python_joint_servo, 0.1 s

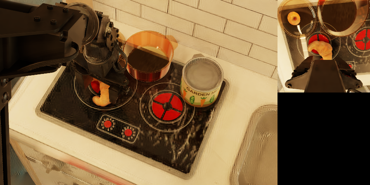R joints 14 30 22 3 36 13, 307 78 40, 1 1 -100, -4 -100 -1, 45. Camera 14 -144 681, 43 22 -88, 46 -89 0
arm.servo_j([0.236, 0.517, 0.387, 0.044, 0.625, 0.233])
arm.gripper.move(0.045)

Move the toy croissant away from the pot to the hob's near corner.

arm.servo_j([0.235, 0.567, 0.397, 0.057, 0.561, 0.225])
